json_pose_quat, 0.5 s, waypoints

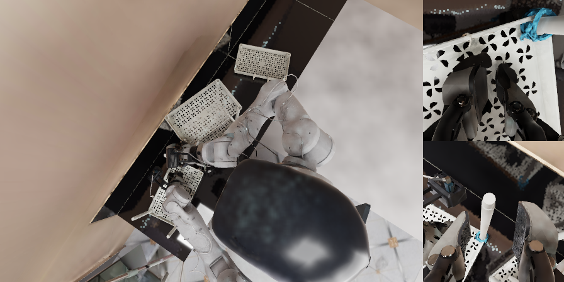R 407 -51 283, 80 34 -49, 45 -88 12, 41. L 389 15 56, 35 -37 -86, -23 -92 31, 4. Camera 210 -18 1196, 8 -16 -98, -91 -42 0
{"right": {"position": [0.407, -0.051, 0.283], "rotation": [0.067, -0.830, -0.230, -0.503], "gripper": 0.041}, "left": {"position": [0.389, 0.015, 0.056], "rotation": [0.176, 0.961, -0.084, 0.197], "gripper": 0.004}}

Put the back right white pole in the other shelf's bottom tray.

{"right": {"position": [0.400, -0.048, 0.280], "rotation": [0.083, -0.889, -0.183, -0.411], "gripper": 0.042}}
